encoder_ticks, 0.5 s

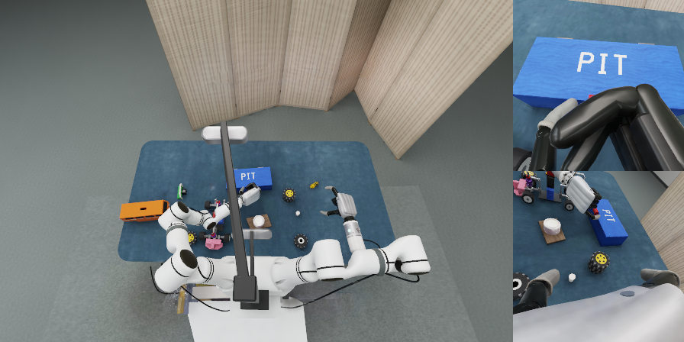R joints 2 -61 2 -112 -87 83 3, 308 -322 244, 42 72 -55, 90 -27 34, 98, tips -5 66 147, -11 154 152, -14 79 81, -30 80 71, -46 83 61. L joints -59 -106 2 -64 83 54 89, 455 30 86, 73 11 -67, 15 -99 1, 52, tips 2 83 133, 19 130 150, 18 80 81, 34 81 71, 54 79 71. Camera -100 -13 1288, 48 0 -88, -2 -100 -1
2073,1359,2073,779,1058,2988,2082,98,-5,66,147,-11,154,152,-14,79,81,-30,80,71,-46,83,61,1379,838,2066,1317,2991,2666,3062,52,2,83,133,19,130,150,18,80,81,34,81,71,54,79,71

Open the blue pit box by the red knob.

2073,1359,2073,779,1058,2988,2082,98,-5,66,147,-11,154,152,-14,79,81,-30,80,71,-46,83,61,1374,822,2072,1363,3005,2666,3024,44,2,84,131,20,128,149,18,80,81,33,81,71,54,79,71
